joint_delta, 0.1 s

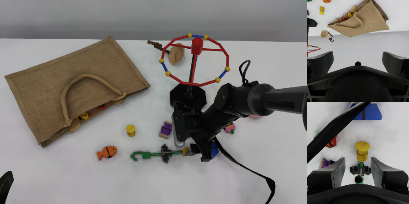R joints 20 120 -60 36 33 -101, 287 -72 45, -3 34 -94, -99 -13 -1, 45. L joints -3 -2 -27 -1 63 5, 112 299 301, 86 -5 -51, 7 100 3, 99. Camera 4 1 698, 54 4 -84, 3 -100 -2

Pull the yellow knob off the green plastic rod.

R501516505513490486499
